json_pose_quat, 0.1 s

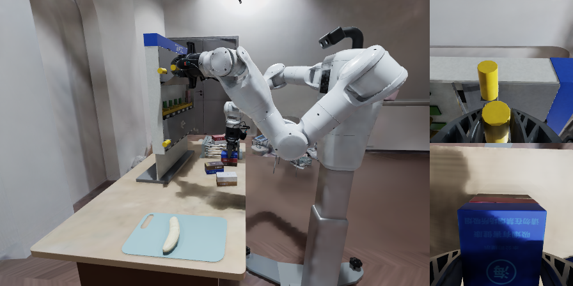R 444 -253 60, 9 1 -100, -6 100 0, 55. L 610 91 497, 87 -50 0, 0 0 100, 20. Camera 317 903 447, 17 -95 -27, -98 -17 0
{"right": {"position": [0.444, -0.253, 0.060], "rotation": [0.043, -0.028, 0.999, 0.001], "gripper": 0.055}, "left": {"position": [0.610, 0.091, 0.497], "rotation": [0.612, 0.613, 0.355, 0.353], "gripper": 0.020}}

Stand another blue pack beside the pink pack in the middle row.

{"right": {"position": [0.444, -0.253, 0.069], "gripper": 0.048}, "left": {"rotation": [0.612, 0.612, 0.355, 0.353], "gripper": 0.016}}
